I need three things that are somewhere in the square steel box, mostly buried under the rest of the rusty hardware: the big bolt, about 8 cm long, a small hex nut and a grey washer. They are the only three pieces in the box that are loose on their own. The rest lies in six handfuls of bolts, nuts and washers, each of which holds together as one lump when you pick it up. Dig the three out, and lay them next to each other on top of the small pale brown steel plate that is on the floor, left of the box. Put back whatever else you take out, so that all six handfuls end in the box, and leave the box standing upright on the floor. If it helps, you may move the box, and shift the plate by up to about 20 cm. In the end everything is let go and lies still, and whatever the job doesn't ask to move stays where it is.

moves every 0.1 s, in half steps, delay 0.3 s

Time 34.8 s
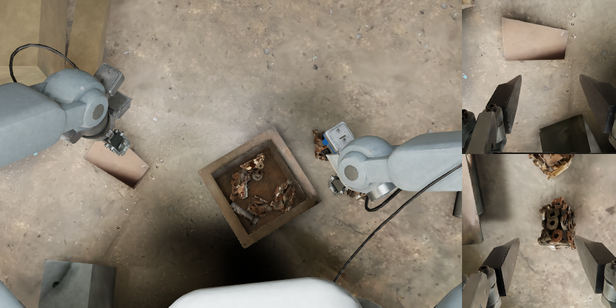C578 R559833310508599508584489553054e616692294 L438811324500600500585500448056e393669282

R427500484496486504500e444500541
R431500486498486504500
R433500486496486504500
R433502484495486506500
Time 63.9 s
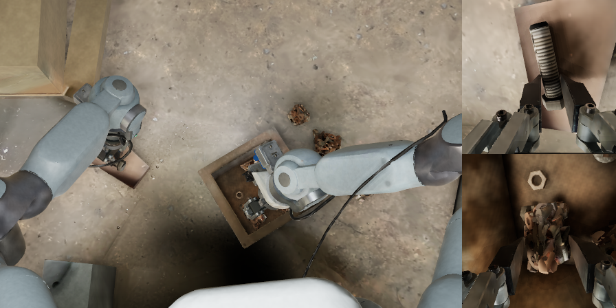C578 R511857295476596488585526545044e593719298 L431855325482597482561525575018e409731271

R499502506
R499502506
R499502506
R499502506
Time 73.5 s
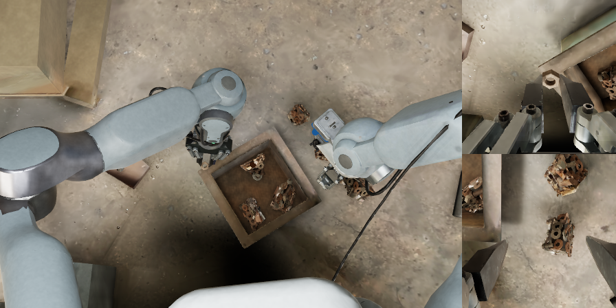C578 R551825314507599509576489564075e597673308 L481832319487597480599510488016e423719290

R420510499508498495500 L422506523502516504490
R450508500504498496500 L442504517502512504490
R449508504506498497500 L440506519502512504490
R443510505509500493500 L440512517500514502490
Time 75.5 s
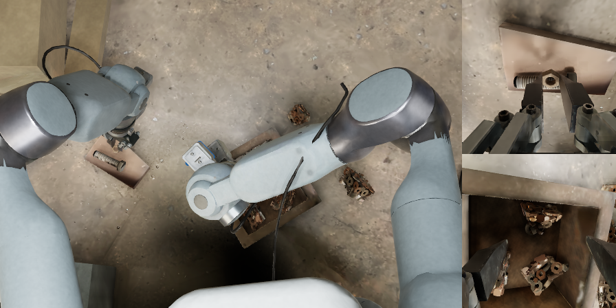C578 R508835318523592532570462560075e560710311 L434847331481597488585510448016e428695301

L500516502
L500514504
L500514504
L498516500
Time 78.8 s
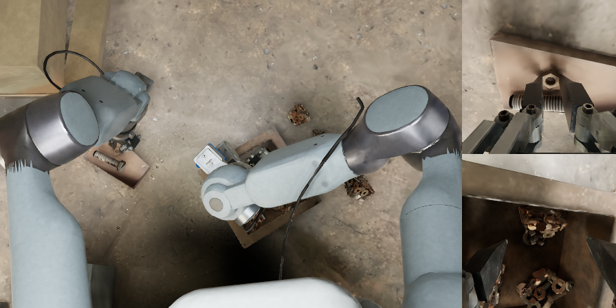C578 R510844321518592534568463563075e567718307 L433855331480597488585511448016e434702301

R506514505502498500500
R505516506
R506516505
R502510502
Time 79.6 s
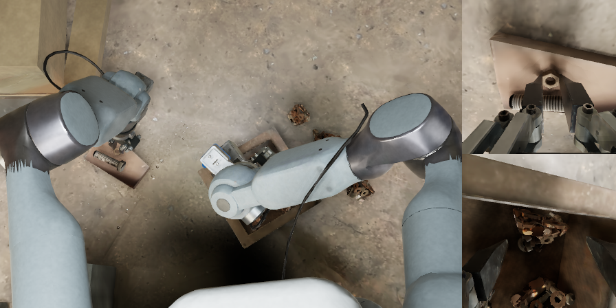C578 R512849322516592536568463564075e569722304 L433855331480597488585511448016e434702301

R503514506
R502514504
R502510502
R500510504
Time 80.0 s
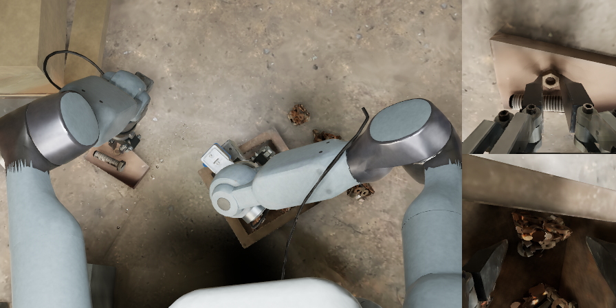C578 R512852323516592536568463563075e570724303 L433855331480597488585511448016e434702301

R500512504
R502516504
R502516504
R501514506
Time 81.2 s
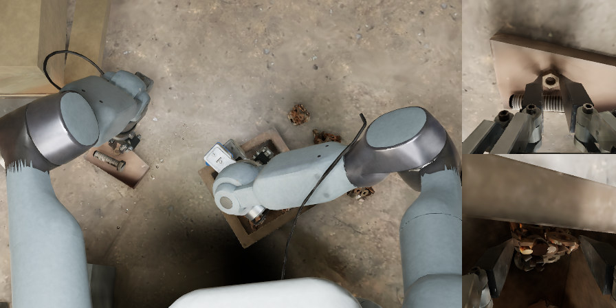C578 R513857325516592536568464564062e569727301 L433855331480597488585511448016e434702301

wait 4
R500494498
R500490496
R501486494
R498484496
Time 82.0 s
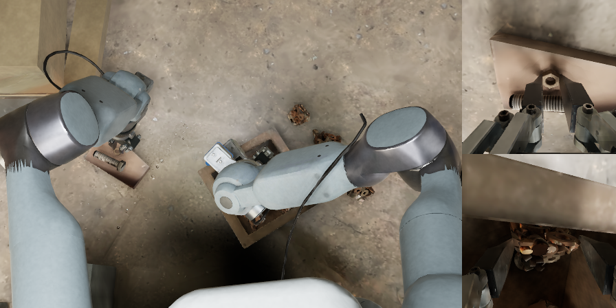C578 R513857325516592536568464564062e569727301 L433855331480597488585511448016e434702301

R498482496
R496486500
R494488499
R494488497500498502490
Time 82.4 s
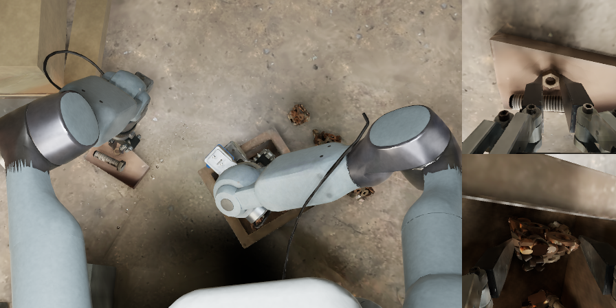C578 R514855323516592535568464564062e570726302 L433855331480597488585511448016e434702301

R492486495
R494484495500496504490
R494488495
R492492497499488506490
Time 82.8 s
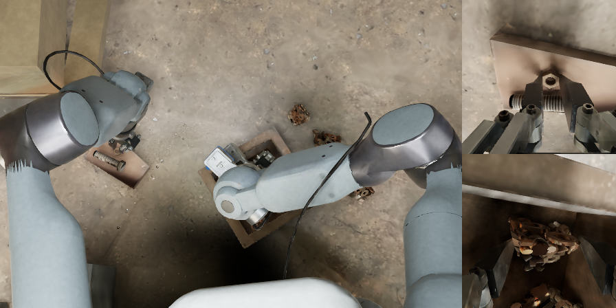C578 R513853322515592535567464565062e571725302 L433855331480597488585511448016e434702301

R488492495497480512490
R493492491495480512490
R493494493495480510490
R487496491495480512490
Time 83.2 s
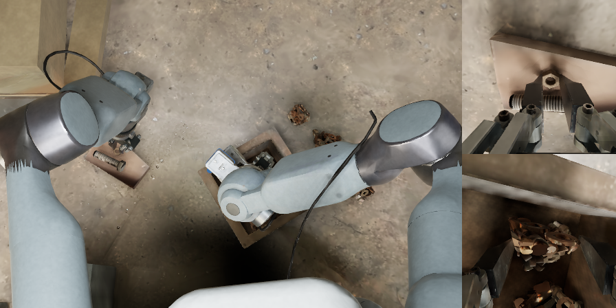C578 R511852320509593534565468569062e574723303 L433855331480597488585511448016e434702301

R491496491495480512490
R496496496497486506490
R492494495497486506490
R487494493497482512490
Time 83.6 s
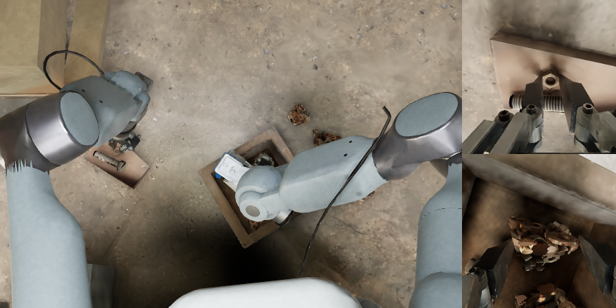C578 R509852318496595531556477580062e579719304 L433855331480597488585511448016e434702301

R491496493497482512490
R496498496497488508490e499478512
R490496495497486508490e497478512
R486496495497480510490
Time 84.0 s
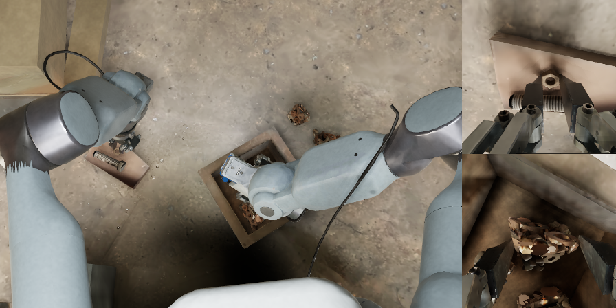C578 R508852316487595527547482586062e581715305 L433855331480597488585511448016e434702301

R487496493495480512490
R496496498497488508490
R494496501499488508490
R488498495497482510490
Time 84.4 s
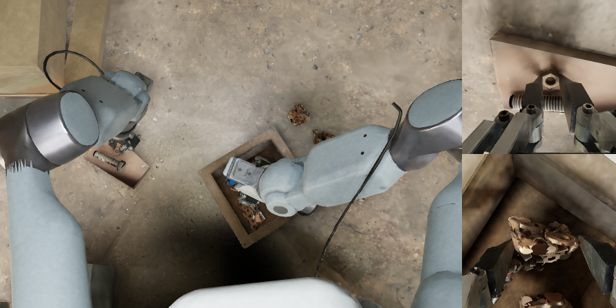C578 R505852313476595520536489593062e582711307 L433855331480597488585511448016e434702301

R490500495495482510490
R494500499497488508490
R494504499499490506490
R492506497499490506490
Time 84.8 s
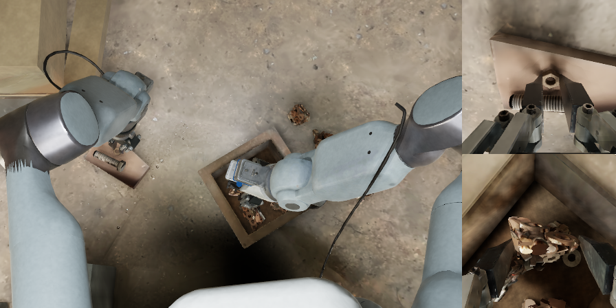C578 R504852312469594515527493596062e583709308 L433855331480597488585511448016e434702301

R492506499498492504490
R492508499
R492510501e501514494
R494510499e501516492
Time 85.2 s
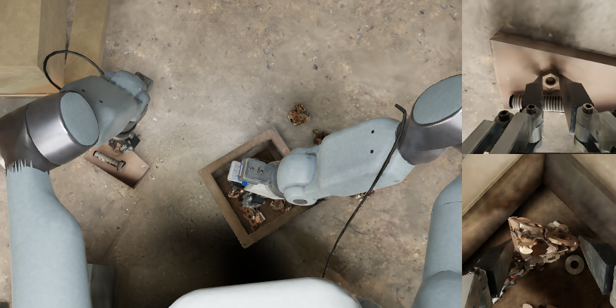C578 R503853311464593511520496598062e583709308 L433855331480597488585511448016e434702301

R496512500
R496512502
R492510499
R492510497
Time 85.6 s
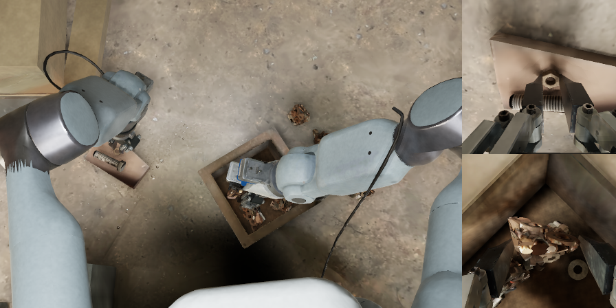C578 R502855311464593510519497598062e582711307 L433855331480597488585511448016e434702301

R494512499
R494512499
R496508500
R500500500500500500460
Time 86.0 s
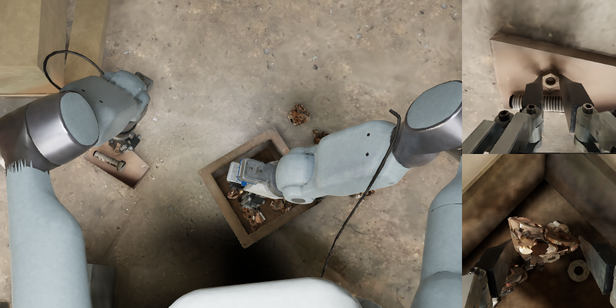C578 R502857311464593510520497598062e581712307 L433855331480597488585511448016e434702301

R500500500500500500460
R500500500500500500460
hold
R500500500500500500514 L500500500500500500514
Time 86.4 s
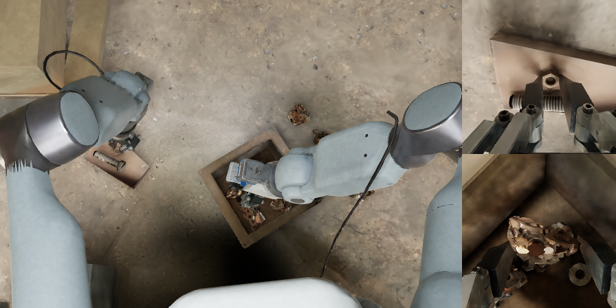C578 R502858311464593511520497598060e581713307 L433855331480597488585511448016e434702301

R500500500500500500512 L500500500500500500509
R500500500500500500510 L500500500500500500507
R500498500
R510474497 L508476503
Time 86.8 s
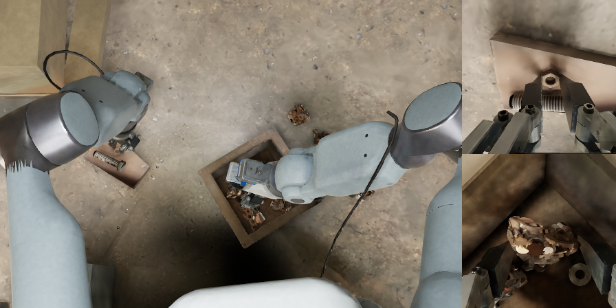C578 R502858311464593510520497598068e581713307 L433855331480597488585511448023e434701301

R519450494 L516452505
R527420494 L544436502502488498500
R531402489 L571436490504478496500
R533412491e573442488 L580448483503480494508
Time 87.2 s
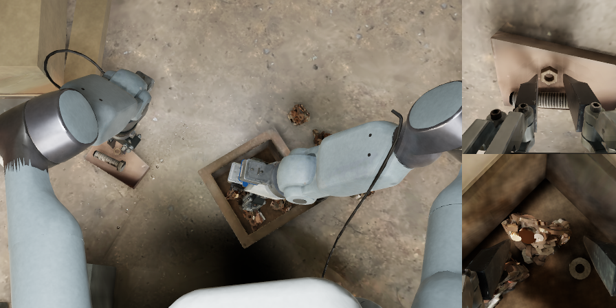C578 R504854311464593511520496598070e585709307 L434851332480597488585511448024e434698302

R531428493e566456482 L574460482502482496508
R529438494 L566466484504482496506
R512458499 L545478488502490496500e484490497
R527480510497508494507 L543480488502490498505e478498494
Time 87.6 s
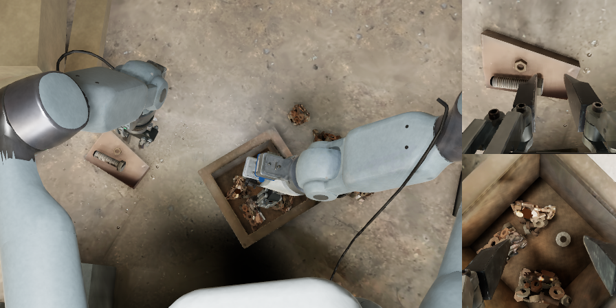C578 R512837310464593511520497598070e596698306 L448840331483598488592511463030e432688304

R546488520493514485507 L556476485502482496505
R553484537493518485505 L576470480503482494500
R528488527497510494500 L543478492502490498500e475508492
R536494529497510492507 L547486490502490496505e467526487
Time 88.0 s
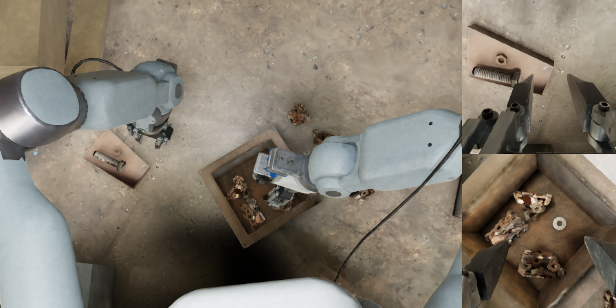C578 R519832311470595510525498597076e602692304 L458835329487599489596510474034e430686303

R551498533493516485507 L562494481503480494505
R562496548495518484505 L582490477503482494500
R535496533499510492500e487474511 L552492484502490498500e481536488
R537498531497512492507e483472515 L548498484502490498505e473554482
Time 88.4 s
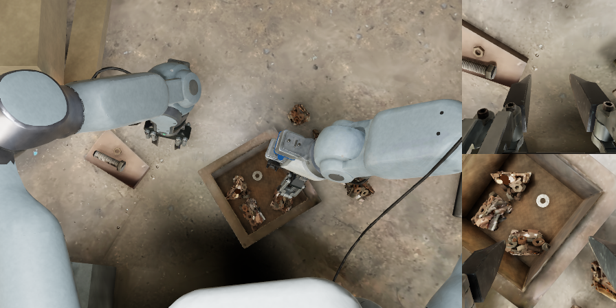C578 R529831316479597507535501594082e604688304 L468831328489599491599509485039e426688302

R553500535493514487507 L564504477503482494505
R566498548495516484505 L584502475503482492500
R539498534497510490500 L552500484500490496500e495548486
R532506527497510492506e466478519 L545502486502488498505e488562479
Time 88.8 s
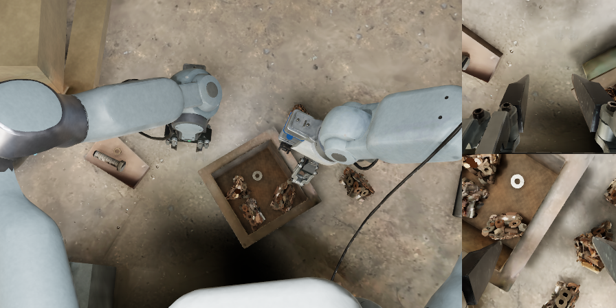C578 R536831322486599505543501590087e602685305 L477830326491599493599509494042e425694300

R540514526495514488506e454478526 L562504481502480496500
R553514539495516484505 L582500477503482494500
R534508527497510490500 L551498486502490496500e504552482
R515526515e467502515 L545500486502490498500e500566474
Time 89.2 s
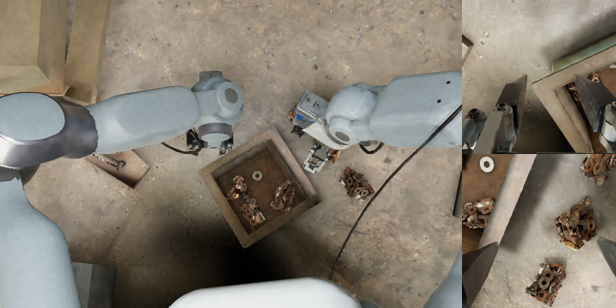C578 R546832328495600502553501585094e598682307 L491831323494600495599507508047e426704298

R506544501e458514518 L556504479500482496500
R512546503 L568502480501484494500
R512538503 L549502488502488496500e516552477
R504520502 L533510493502488498507e509560469
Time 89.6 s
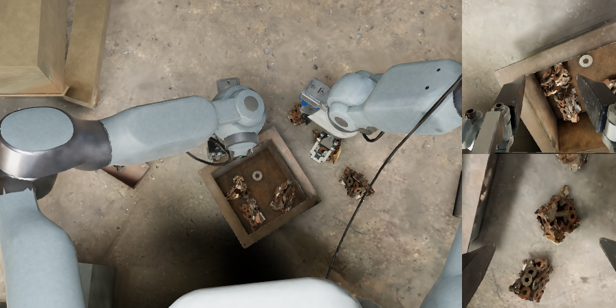C578 R551837332500600501556500583096e593682310 L502830321496600496598504518048e429714295

R502506502e475492510 L529518486500486496507
Re471486512 L521516492500490498505
R500498504 L516512495500492498500
R500498504 L514510497502492498500e506530482
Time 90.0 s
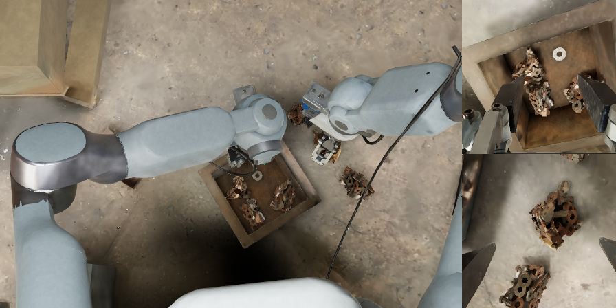C578 R552842332500600500557500582096e590685311 L509832319498600498597503525051e432721292

L512510497502494500500e506532480
Re481490506 L515510489498494498500
Re477488508 L512510495500494498500
L508508499
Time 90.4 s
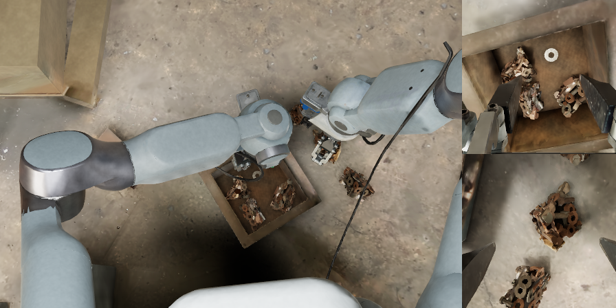C578 R552842332500600500556500583096e586684313 L512834319499600500595501531054e434725290

L504504496
hold
hold
hold
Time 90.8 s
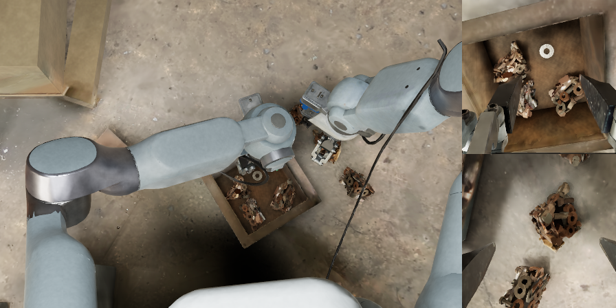C578 R552842332500600501556499583096e584683313 L515835318499600500594501533054e435728289

hold
hold
hold
hold
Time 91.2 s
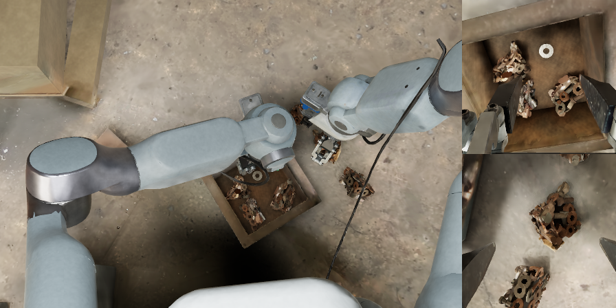C578 R552842332500600500556500583096e584683313 L515835318499600500594501533054e435728288

R502502502500516500500 L502520500502496500488
R502504504500530500500 L502538498502494500488
R506508505500536500500 L499554494502494502484
R506510501500536500500 L496562498502496502490
R506508503500536500500 L496564498500498502494e524538474
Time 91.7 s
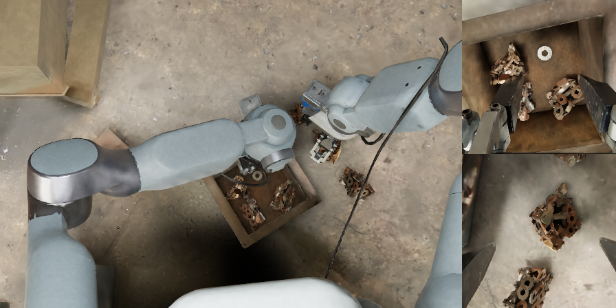C578 R552842333500600501565499576096e585684313 L515839318500600501593500536045e436730287

R504508502500534500500 L494564497e525538472
R504508502500534500500e508512497 L498562496
R504508502500536500500e506512497 L496560500
R506508505500536500500 L494536501
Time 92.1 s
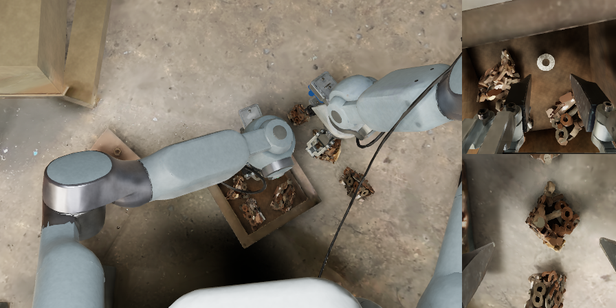C578 R553843334500600501581499559096e588686312 L515850318499600502593500537036e440735284

R506510505500536500500 L492514497
R506510503500536500500 Le501508492
R504508502500536500500 Le501510490
R504508502500536500500
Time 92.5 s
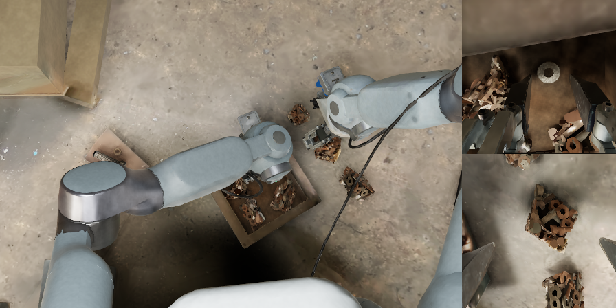C578 R554844335500600501594500535096e590688311 L515859318499600501593500538036e444739281

R504510502500536500500
R504512500500530500500e530534481
R504514502500526500500e532538477 L498500504
R502532500498516502500
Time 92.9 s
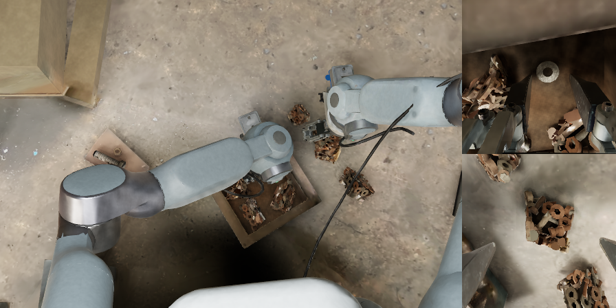C578 R554846336500600501600500506096e593693309 L515859318499600501593500538036e444740280

R500544500
R504534496
R502528496e507538485
R502528500e510540481
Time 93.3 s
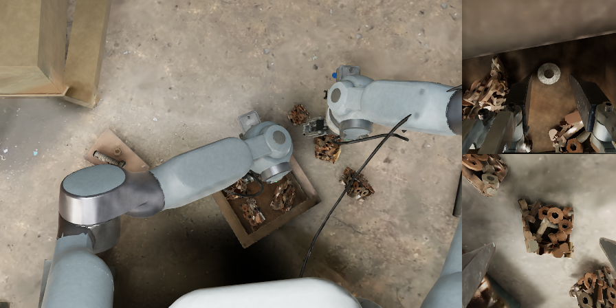C578 R555850337500600501600500494096e596698306 L515859318499600502593500538036e444740280

R503528494
R504522496
R500514498 Le501508490
R500514496 Le501510490
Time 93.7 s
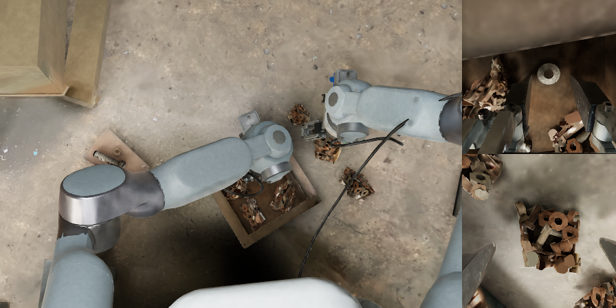C578 R555855337500600501600500494096e596705304 L515859318499600502593500538036e444740280

R502514496e503520490
R500516496e503524488
R503518494
R504514496
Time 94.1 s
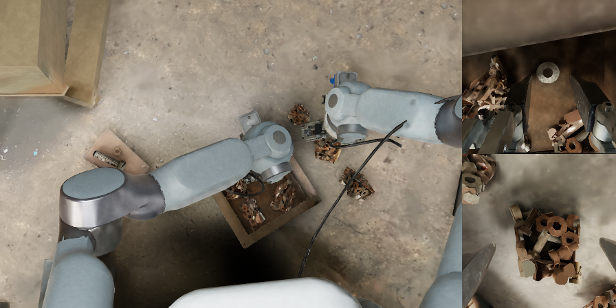C578 R555858337500600501600500494096e595707304 L515859318499600501593500538036e445741279

R500508496
R500504496
R500502496
R501502494
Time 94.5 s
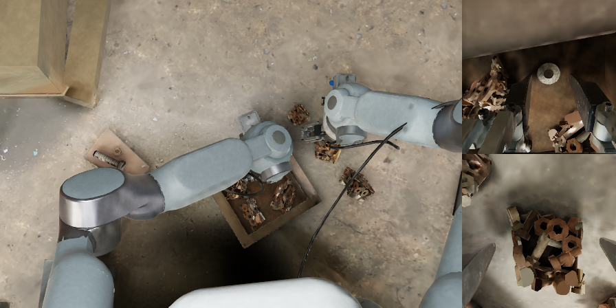C578 R555861337500600501600500494096e595710302 L515859318499600502593500538036e444741279

R500502496
hold
hold
hold
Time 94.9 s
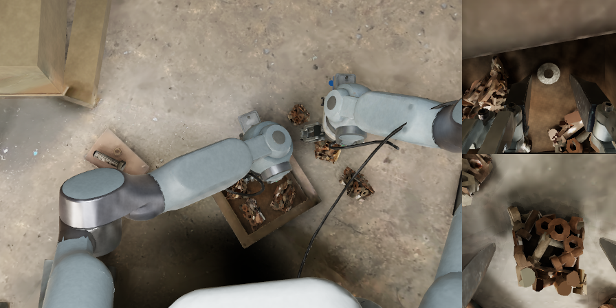C578 R555861336500600500600500494096e595710302 L515859318499600502593500538036e444741279

hold
L500506500
L498510502
L500510500
L502508500
L504508498
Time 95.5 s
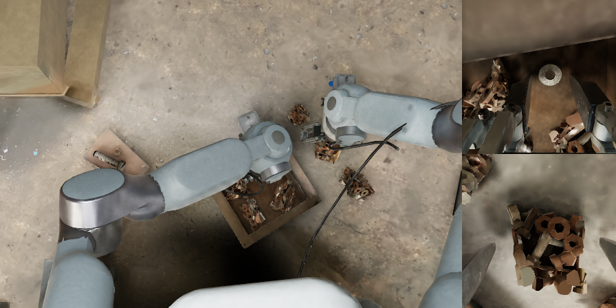C578 R555861336500600500600500494096e595710302 L514859318499600501593501538036e445741279

L504508498
L500500500
hold
hold
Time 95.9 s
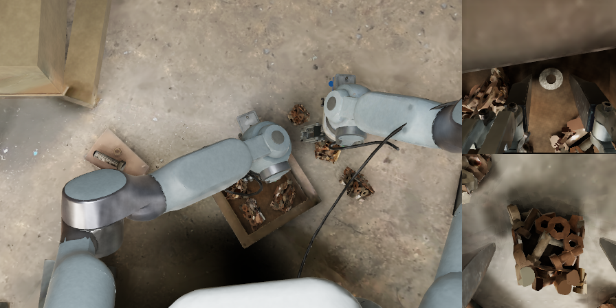C578 R555861336500600500600500494096e595710302 L514860319499600501593501538034e445742278

hold
L500502500
hold
L500502500500500500465
L500502500500500500465
L498502498500500502476
L500502498500500502479
L498502498500500500479
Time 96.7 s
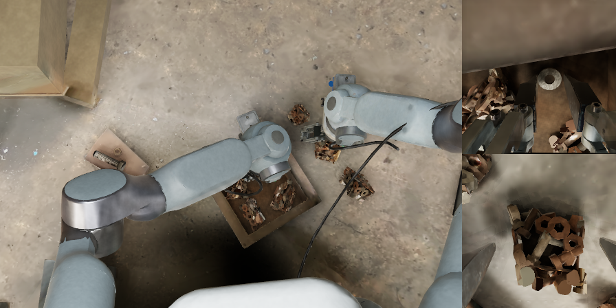C578 R555861336500600500600500494096e595710302 L514861319499600502593500538021e445742278

L498502500500500500479
L500482498
L500460498
L506438505
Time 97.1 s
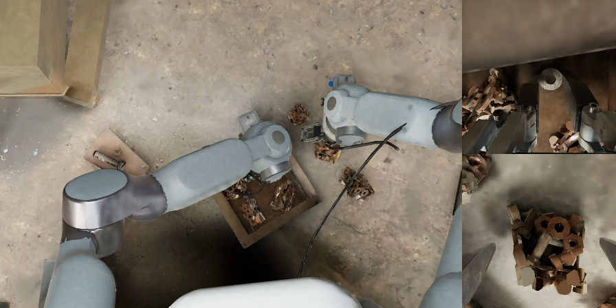C578 R555861336500600500600500494096e595710302 L514861319499600502593500538021e445741279

L513426507
L514410505e467486507
L514396503e465482509
L516398505
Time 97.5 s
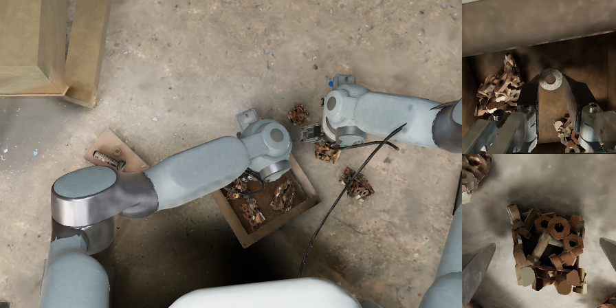C578 R555861336500600500600500494096e595710302 L513853318497600501592502538021e441740280

L514406505
L510444505
L510478505
L504496502
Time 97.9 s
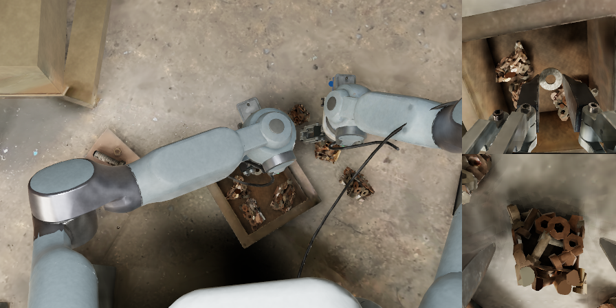C578 R555861336500600500600500494096e595710302 L513835317497600501592502538021e435736282

L504496502
L504496502
L504498502
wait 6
R500500500500500500460 L475500506
